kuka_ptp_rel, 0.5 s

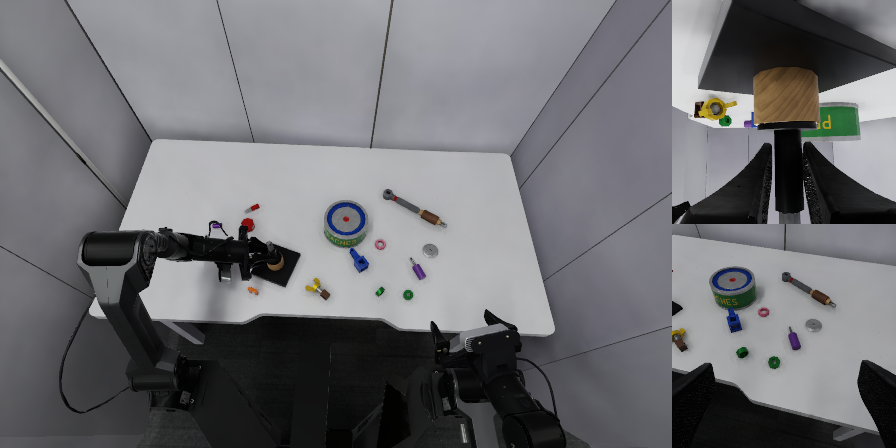R joints 4 -1 -28 8 66 -10, 96 -276 239, 84 17 -52, 23 -97 4, 100. L joints 4 113 -42 -86 59 -25, 307 137 71, 18 -85 -49, 98 20 1, 18. Camera -89 -22 936, 50 -1 -87, 2 -100 2

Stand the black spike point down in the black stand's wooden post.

R: PTP_REL {A1 8.52, A2 22.07, A3 -0.03, A4 2.96, A5 -19.43, A6 -2.39}
R: GRIP(38.0)
L: PTP_REL {A1 0.01, A2 -0.11, A3 0.25, A4 -0.14, A5 0.00, A6 0.16}
L: GRIP(40.1)
